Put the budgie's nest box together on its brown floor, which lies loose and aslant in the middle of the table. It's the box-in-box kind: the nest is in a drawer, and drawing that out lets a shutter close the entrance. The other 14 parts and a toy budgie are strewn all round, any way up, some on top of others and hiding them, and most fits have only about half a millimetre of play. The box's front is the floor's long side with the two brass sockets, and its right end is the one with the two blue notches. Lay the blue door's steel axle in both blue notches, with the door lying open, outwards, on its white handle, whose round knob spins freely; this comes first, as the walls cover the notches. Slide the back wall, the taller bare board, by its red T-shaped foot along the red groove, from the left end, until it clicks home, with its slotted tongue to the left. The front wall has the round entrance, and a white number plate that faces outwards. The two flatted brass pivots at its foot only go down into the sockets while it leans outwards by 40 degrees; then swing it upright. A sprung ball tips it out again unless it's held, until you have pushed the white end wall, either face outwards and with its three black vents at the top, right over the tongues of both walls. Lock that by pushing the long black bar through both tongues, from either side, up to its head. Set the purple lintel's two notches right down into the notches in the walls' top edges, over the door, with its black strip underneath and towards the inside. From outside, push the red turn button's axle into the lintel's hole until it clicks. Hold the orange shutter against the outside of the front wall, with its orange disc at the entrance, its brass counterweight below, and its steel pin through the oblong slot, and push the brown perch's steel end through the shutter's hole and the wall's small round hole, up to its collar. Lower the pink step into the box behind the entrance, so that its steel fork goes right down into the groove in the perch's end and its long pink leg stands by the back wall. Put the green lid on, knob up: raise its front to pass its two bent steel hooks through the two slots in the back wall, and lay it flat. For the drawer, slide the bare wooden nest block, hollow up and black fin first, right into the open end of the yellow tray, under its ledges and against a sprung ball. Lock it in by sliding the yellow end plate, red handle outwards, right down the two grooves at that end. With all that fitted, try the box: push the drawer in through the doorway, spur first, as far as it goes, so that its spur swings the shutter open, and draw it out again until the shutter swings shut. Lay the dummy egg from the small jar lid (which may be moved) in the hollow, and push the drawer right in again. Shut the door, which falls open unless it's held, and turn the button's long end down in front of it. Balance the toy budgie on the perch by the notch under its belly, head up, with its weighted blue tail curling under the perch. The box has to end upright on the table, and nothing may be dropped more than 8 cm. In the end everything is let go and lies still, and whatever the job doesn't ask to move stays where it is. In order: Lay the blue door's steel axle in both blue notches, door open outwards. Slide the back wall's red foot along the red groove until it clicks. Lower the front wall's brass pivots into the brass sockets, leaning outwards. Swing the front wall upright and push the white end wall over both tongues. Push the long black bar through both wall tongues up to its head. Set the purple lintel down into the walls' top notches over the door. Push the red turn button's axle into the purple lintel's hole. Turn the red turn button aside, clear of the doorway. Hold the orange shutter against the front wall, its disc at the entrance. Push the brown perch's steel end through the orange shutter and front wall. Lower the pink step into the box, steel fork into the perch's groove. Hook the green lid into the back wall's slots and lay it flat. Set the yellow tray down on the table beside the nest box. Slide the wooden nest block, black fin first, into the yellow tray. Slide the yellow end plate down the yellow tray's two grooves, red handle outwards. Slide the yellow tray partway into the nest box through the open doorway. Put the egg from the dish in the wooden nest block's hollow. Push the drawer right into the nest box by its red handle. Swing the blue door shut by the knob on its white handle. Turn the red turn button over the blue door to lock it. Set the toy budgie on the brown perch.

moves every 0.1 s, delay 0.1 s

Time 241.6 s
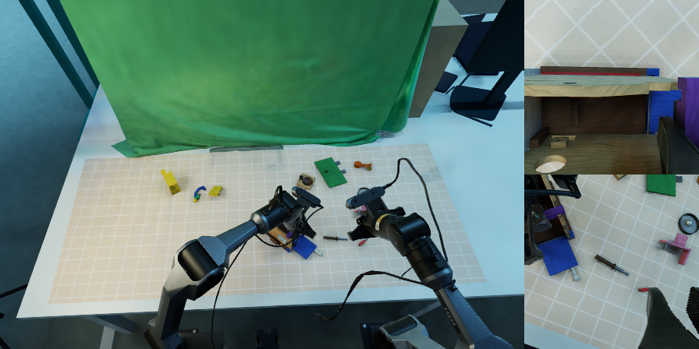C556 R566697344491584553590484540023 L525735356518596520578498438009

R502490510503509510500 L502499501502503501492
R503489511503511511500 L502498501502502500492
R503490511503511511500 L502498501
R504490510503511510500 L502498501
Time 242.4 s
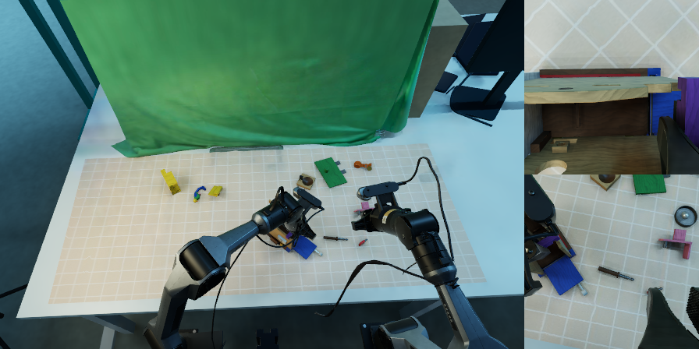C556 R569696346490584553597497524023 L525735356518596520576500435009

R498493506504501503500 L501499501
R498493506504501503500
R498494505503501502500
R499495503
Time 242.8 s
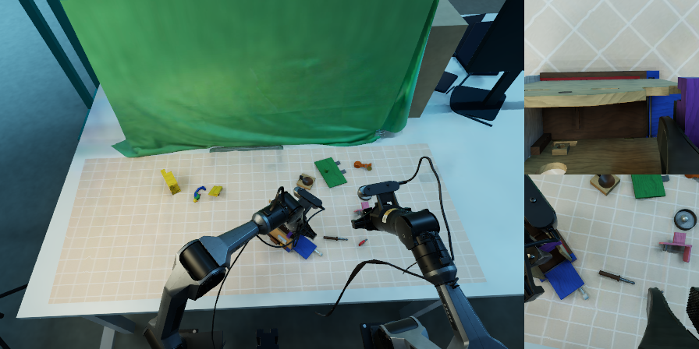C556 R568695347489583555597498523023 L526735356518596521576500435009

R500497502
hold
hold
hold
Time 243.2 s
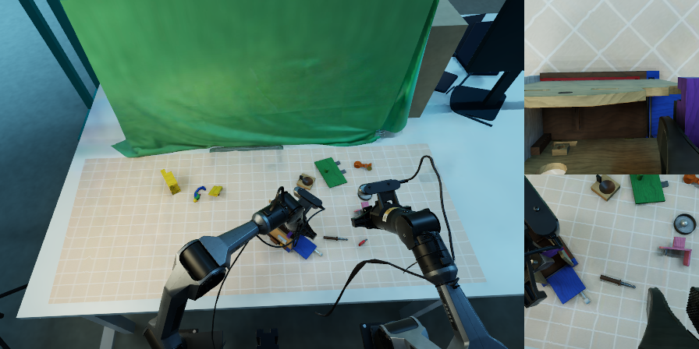C556 R568694348488582556597498523023 L526735356518596521576500435009

L500503499500499501492
L500506499
L500506499
L500508499
L499510498
L499510498
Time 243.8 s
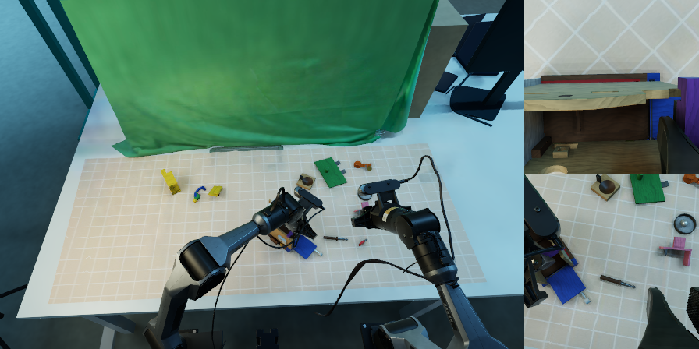C556 R568694348488582556597498523023 L526735356519596522576500435009

L499508498
L499506498
L499505498
L499505498
L499504498
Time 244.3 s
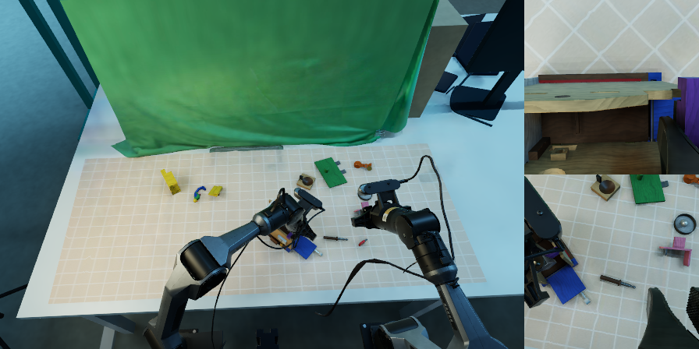C556 R568694348488582556597498523023 L526737356518596522576500435009

L499503499
hold
hold
hold
